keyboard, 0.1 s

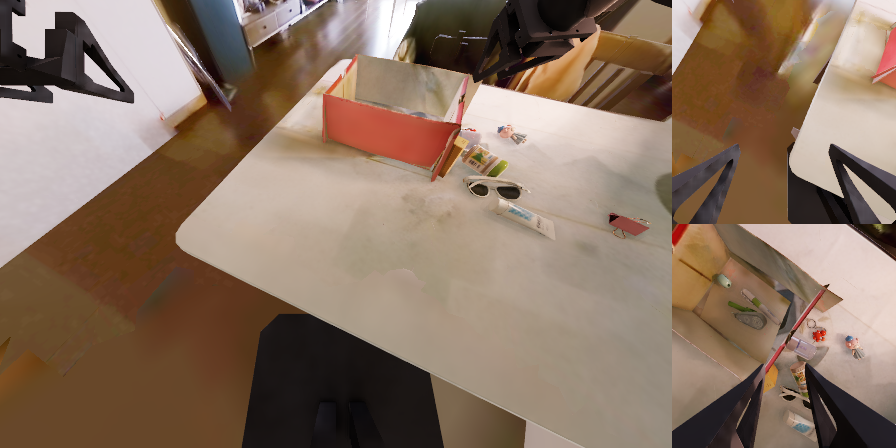R 261 161 385, -12 90 41, 97 2 24, 45. L -308 132 259, 0 86 51, 100 0 1, 99. Base. Camera 328, 1 87 50, 100 -1 0

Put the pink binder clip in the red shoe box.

R> d9 s5 e1
